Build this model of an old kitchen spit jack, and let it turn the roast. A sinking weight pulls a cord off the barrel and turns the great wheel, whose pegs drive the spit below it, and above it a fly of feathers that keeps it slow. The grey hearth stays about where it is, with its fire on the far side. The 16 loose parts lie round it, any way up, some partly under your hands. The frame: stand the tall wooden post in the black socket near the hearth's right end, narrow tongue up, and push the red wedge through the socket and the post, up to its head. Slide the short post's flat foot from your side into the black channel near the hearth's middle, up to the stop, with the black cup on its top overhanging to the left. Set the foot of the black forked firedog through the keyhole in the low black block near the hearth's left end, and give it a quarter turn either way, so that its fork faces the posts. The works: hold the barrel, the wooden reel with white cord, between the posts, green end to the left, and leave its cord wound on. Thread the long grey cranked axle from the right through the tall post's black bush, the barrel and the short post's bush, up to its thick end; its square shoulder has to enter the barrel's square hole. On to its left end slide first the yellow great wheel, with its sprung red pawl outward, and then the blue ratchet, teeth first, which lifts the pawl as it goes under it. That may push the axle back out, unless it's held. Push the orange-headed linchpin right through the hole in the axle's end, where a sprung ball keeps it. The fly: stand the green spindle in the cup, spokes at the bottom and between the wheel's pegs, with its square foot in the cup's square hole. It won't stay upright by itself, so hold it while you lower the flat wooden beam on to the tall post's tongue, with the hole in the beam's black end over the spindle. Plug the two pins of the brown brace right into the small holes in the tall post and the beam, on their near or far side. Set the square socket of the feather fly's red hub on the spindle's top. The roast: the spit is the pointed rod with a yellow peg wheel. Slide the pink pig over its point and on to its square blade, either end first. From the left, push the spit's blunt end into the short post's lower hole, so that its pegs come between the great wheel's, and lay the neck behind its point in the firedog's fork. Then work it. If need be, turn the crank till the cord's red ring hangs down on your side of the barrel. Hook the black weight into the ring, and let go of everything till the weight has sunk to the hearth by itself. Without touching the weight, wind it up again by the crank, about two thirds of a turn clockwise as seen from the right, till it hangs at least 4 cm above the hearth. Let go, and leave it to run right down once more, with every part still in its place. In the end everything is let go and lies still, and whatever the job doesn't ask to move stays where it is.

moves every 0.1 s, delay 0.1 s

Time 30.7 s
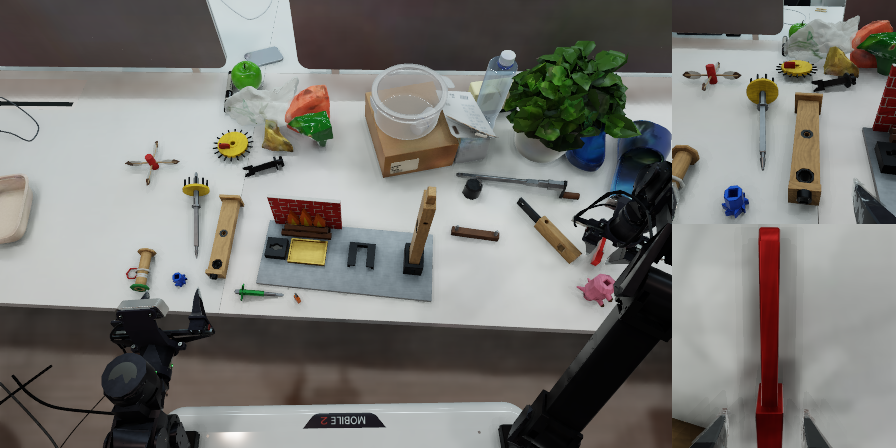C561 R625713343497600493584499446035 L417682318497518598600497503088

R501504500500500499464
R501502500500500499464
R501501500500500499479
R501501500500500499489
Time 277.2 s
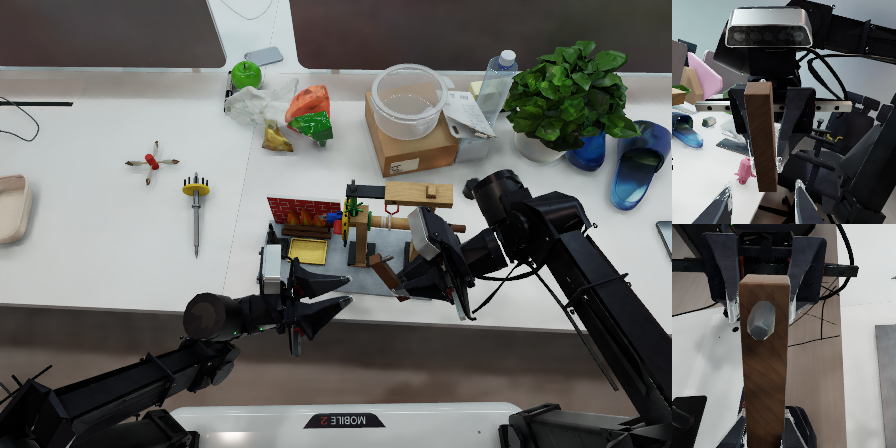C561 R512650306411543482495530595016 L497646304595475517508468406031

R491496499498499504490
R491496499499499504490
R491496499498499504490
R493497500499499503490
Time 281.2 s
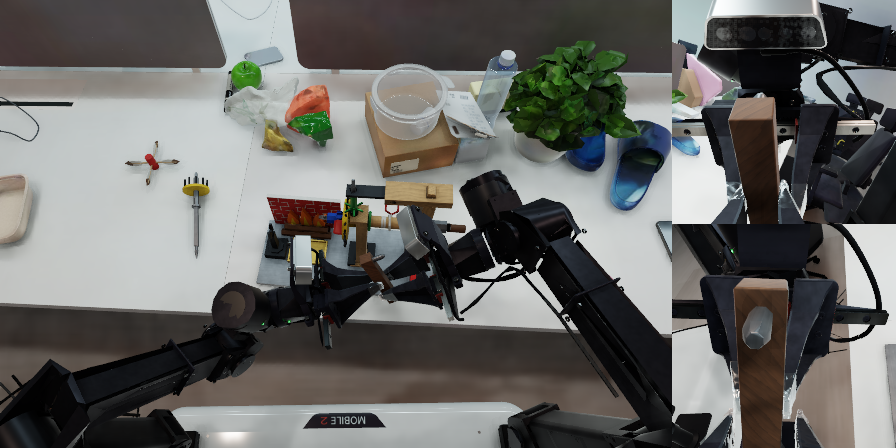C561 R507648305410538480492531595029 L507643306595475517509467406015

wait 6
R513496503
R525491505
R531488505
R531487502
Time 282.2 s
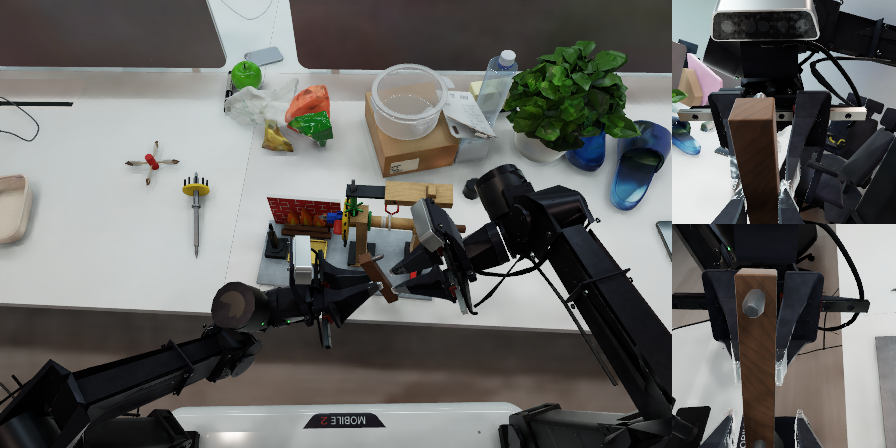C561 R513646308410539482494531595029 L507644306595476517509467406015

R529494503496505498500 L503502504494494500490
R528500505494512495500 L506505508488489499490
R528505508493517492500 L508507513484485499490
R528507509491519491500 L507508515482483500490
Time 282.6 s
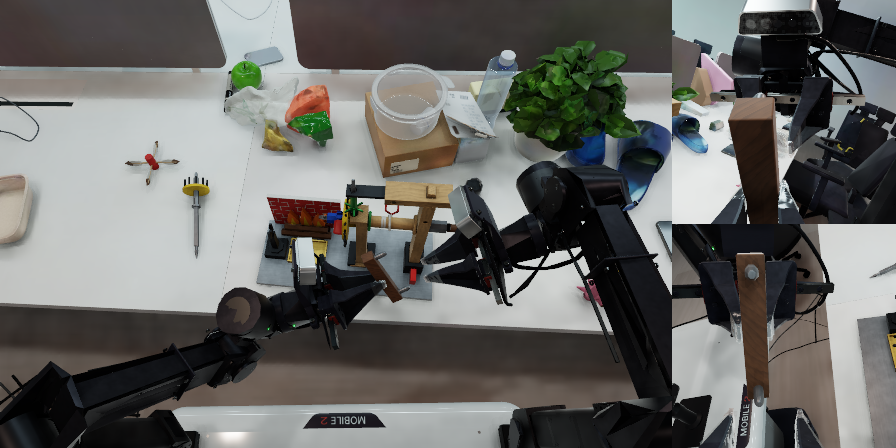C561 R523644310409540487501533594029 L508644307594476524514463408015

R528507510491520492500 L507508515482482500490
R527507510491520493500 L507506515483482500490
R527507510492520493500 L507506515484482500490
R527507510492520494500 L507508515485481500490
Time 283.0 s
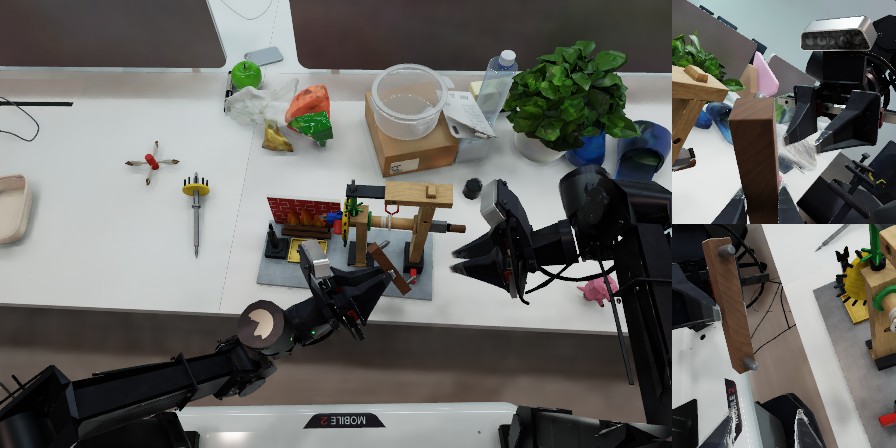C561 R535646314414550508531541586029 L511647312585484550534444425015

R526507510492521495500 L507510515485481500490
R526507510492521496500 L507510515486480501490
R526507510492522497500 L506509514487480501490
R526507510493522497500 L506510514488479501490
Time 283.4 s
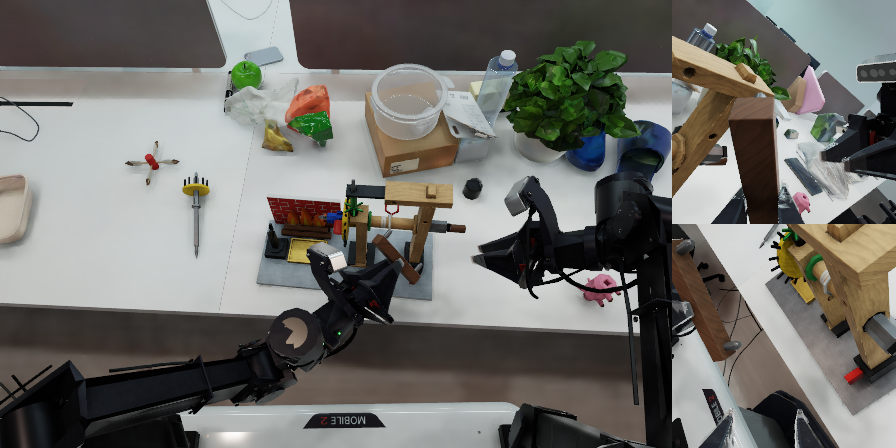C561 R545648318421556525555545570029 L514650317571494571550433445015

R526506510493522497500 L506510514490478501490
R526506511494522498500 L506510513491478502490
R525506511494523499500 L505509513492478502490
R526506511495523500500 L505509513493477502490
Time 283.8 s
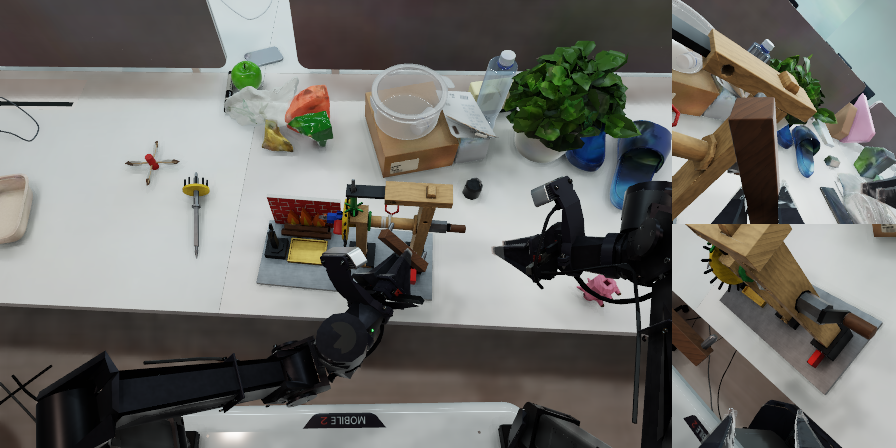C561 R554651321432561541573548549029 L518652322549504587563429468015

R525505510496522500500 L504510513495478502490
R521505509496519500500 L503509511497481502490
R517504508497515500500 L501506508499486501490
R510502505499509500500 L501503508499492501490
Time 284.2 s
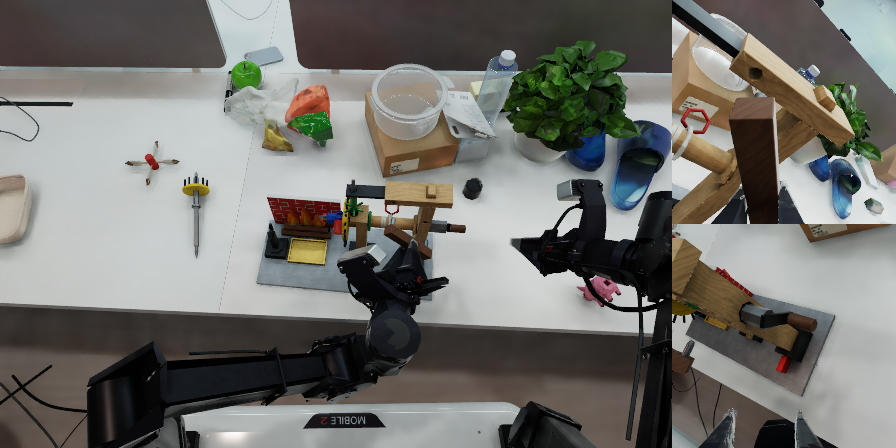C561 R562652324445564554583550526029 L520655326526509596570429487015

R505501502500504500500 L500501509499496500490
R503500501 L500500509
R502501501 L500500508
L502500507
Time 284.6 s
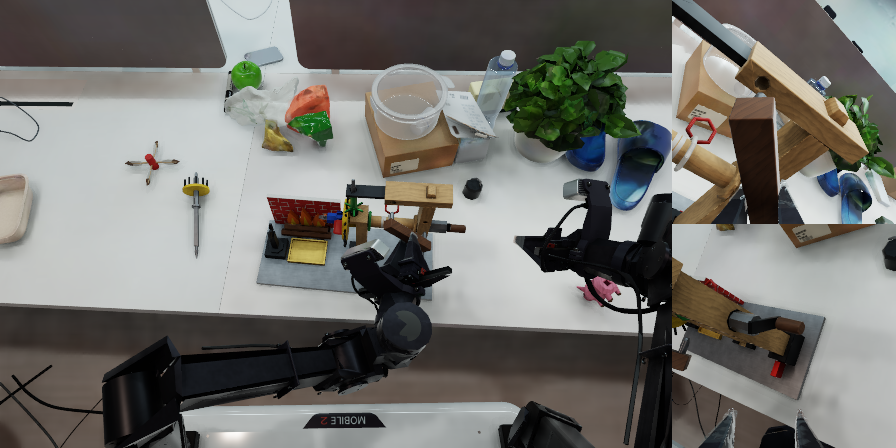C561 R564653325447564556584551521029 L520656330521509597570429491015

L502500508
L502501507
L501501503
hold
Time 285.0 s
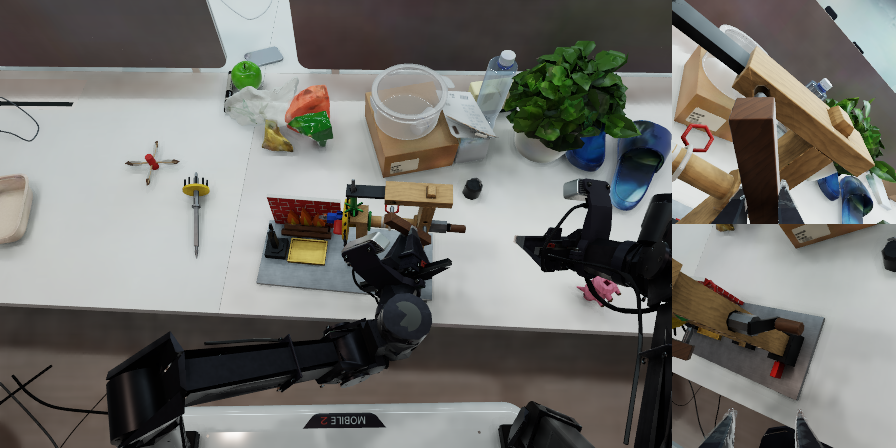C561 R564653325447564556584551521029 L520656332521509597570429492015

hold
hold
L501500501
L501500502
L500501503499500499490
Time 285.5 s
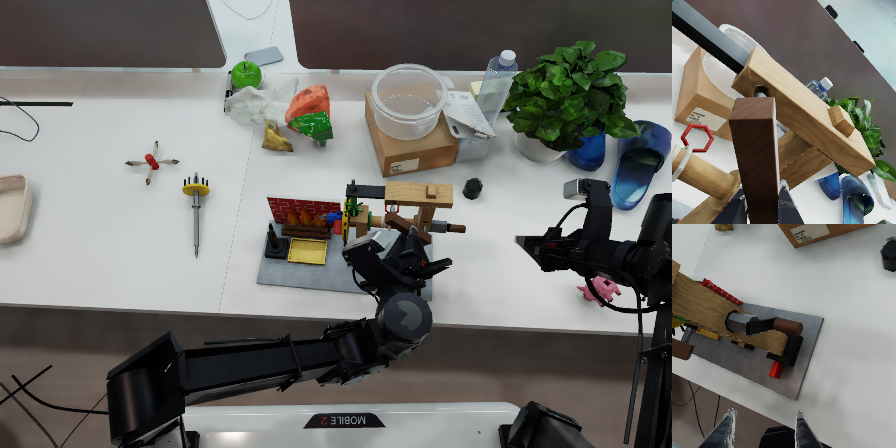C561 R564653325447564556584550521029 L521656332521510597570429492015

L500501503
L501501505
L501500507
L500500506
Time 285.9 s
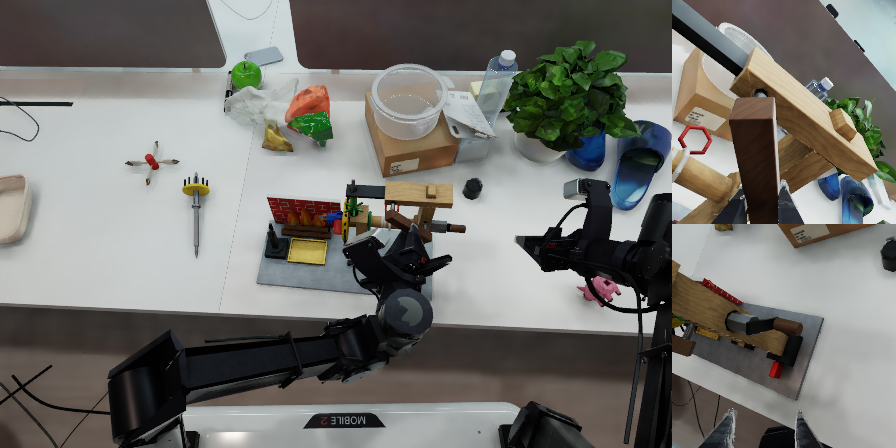C561 R564653325447564556584550521029 L521656334521510597570429492015

L500500505
L501500505
L501500506
L500500506
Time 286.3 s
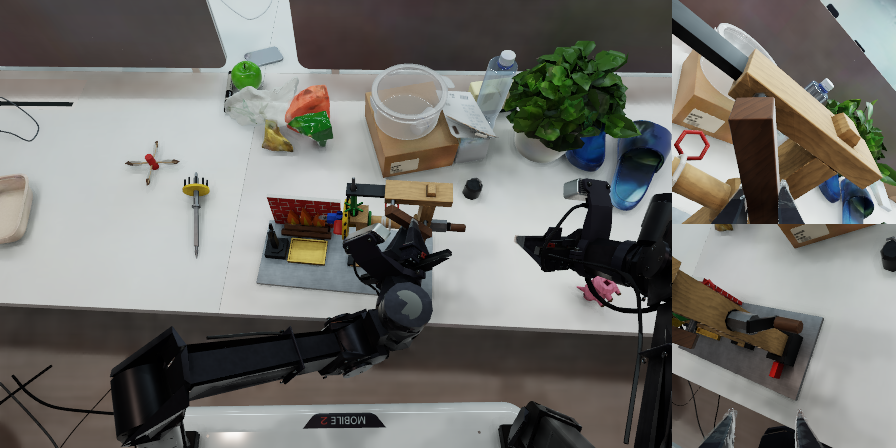C561 R564653325447564556584550521029 L521656336522510597569428492015

L500500506
L500500507
L499500508
L499500509
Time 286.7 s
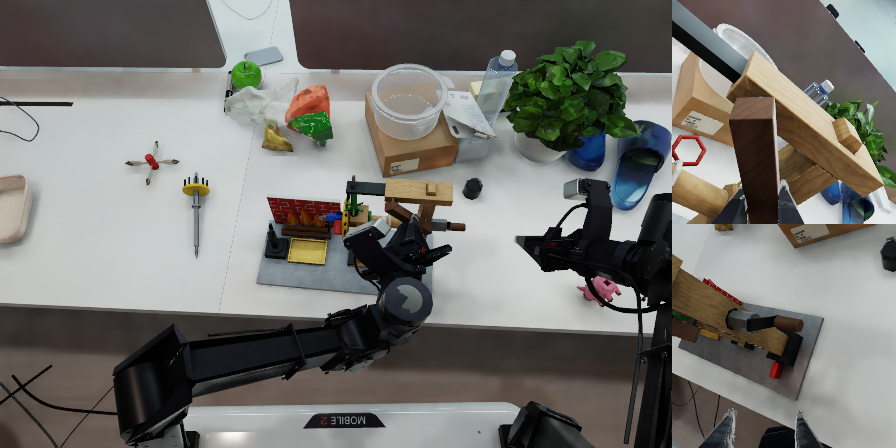C561 R564653325447564556584550521029 L521656338522510597569428492015

L499500506
L499500503
L499500502
L499500502
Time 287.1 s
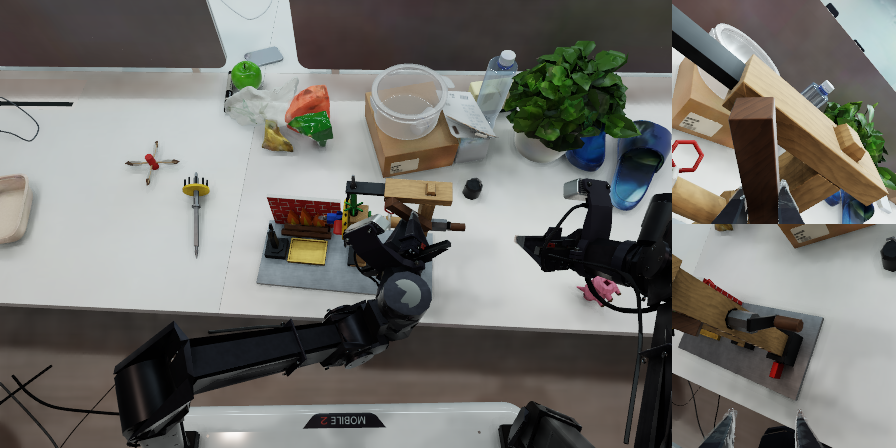C561 R564653325447564556584550521029 L521656339522511597569428492015

L499501502
hold
hold
L500500500
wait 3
L500500500500500500515
L500500500500500500515
L500500500500500500512
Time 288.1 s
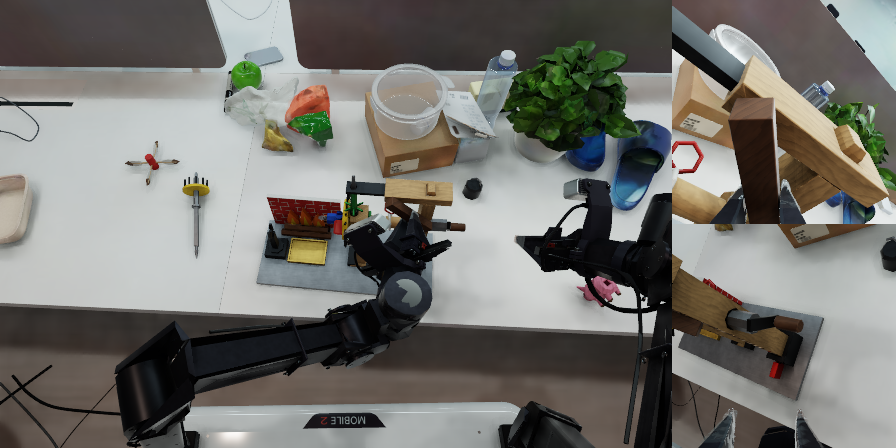C561 R564653325447564556584550521029 L521656339521511597569428493022

L501500498
L501499498
L501499498
hold
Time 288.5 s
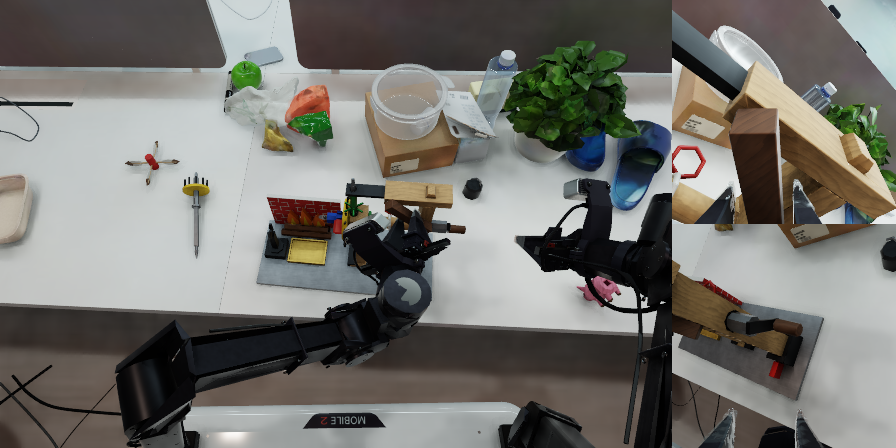C561 R564653325447564556584550521029 L521656340521511597569428493029

hold
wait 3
L497499487
L494498474
L492496466
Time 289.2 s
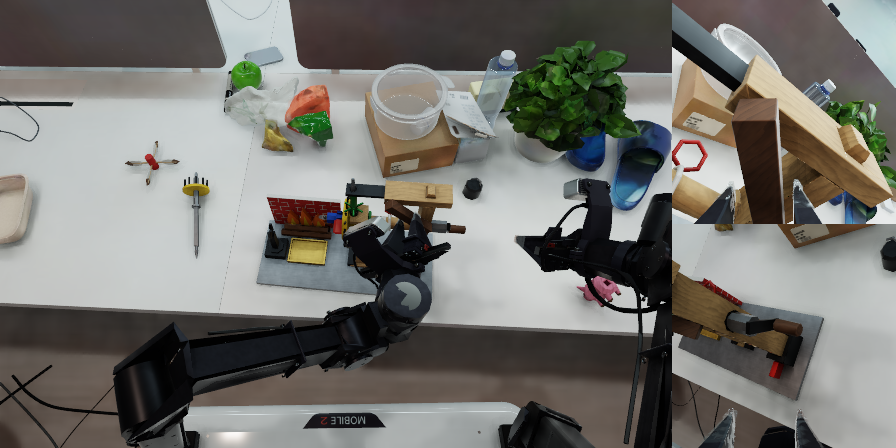C561 R564653325447564556584550521029 L521656336522511597570429492029

L490496467
L480499489499497502500
L470502510498495505500
L464504523498493507500
